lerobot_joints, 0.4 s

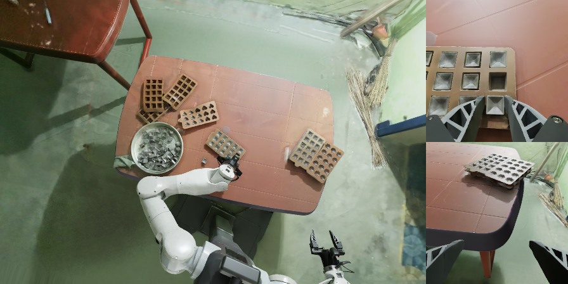R joints -129 -76 150 -122 6 29 72, 249 -409 103, 75 29 -59, 37 -93 1, 82. L joints 46 -39 -23 -116 -108 37 63, 426 123 36, 49 -13 -86, -26 -97 0, 24. Camera 294 185 1318, 14 6 -99, 39 -92 0
{"right_j1.pos": -129.1, "right_j2.pos": -76.3, "right_j3.pos": 149.5, "right_j4.pos": -121.9, "right_j5.pos": 6.0, "right_j6.pos": 28.6, "right_j7.pos": 71.5, "right_grip.pos": 100, "left_j1.pos": 45.6, "left_j2.pos": -39.1, "left_j3.pos": -22.9, "left_j4.pos": -116.4, "left_j5.pos": -107.8, "left_j6.pos": 37.3, "left_j7.pos": 62.8, "left_grip.pos": 29}

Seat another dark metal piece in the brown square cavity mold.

{"right_j1.pos": -129.1, "right_j2.pos": -76.3, "right_j3.pos": 149.5, "right_j4.pos": -121.9, "right_j5.pos": 6.0, "right_j6.pos": 28.6, "right_j7.pos": 71.5, "right_grip.pos": 100, "left_j1.pos": 45.5, "left_j2.pos": -39.3, "left_j3.pos": -22.9, "left_j4.pos": -116.4, "left_j5.pos": -108.2, "left_j6.pos": 37.6, "left_j7.pos": 62.7, "left_grip.pos": 43}
